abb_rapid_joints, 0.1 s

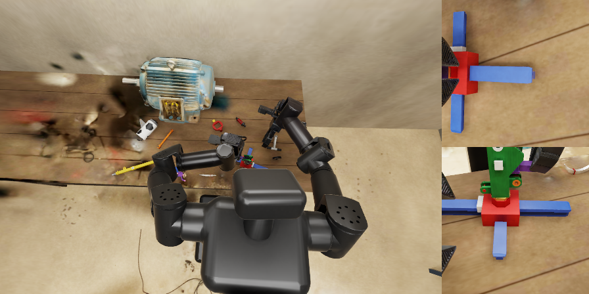R joints -56 -12 58 -39 17 36 102, 407 -138 116, -58 29 -76, 75 -19 -64, 50. L joints -41 28 -77 -114 149 -63 75, 320 10 118, -5 -23 -97, 97 -25 1, 13. Camera 50 92 1179, 29 2 -96, 8 -100 0
T_ROB_R: MoveAbsJ [-56.2,-12.1,58.4,-38.8,16.7,36.1,102.5], vmax, fine, tool0;
T_ROB_R: g_MoveTo 49.6;
T_ROB_L: MoveAbsJ [-41.1,28.1,-76.9,-114.5,149.0,-63.3,75.4], vmax, fine, tool0;
T_ROB_L: g_MoveTo 13.2;

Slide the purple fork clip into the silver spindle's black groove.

T_ROB_R: g_MoveTo 50.0;
T_ROB_L: MoveAbsJ [-41.3,27.3,-77.8,-114.6,147.9,-65.0,75.6], vmax, fine, tool0;
T_ROB_L: g_MoveTo 0.0;
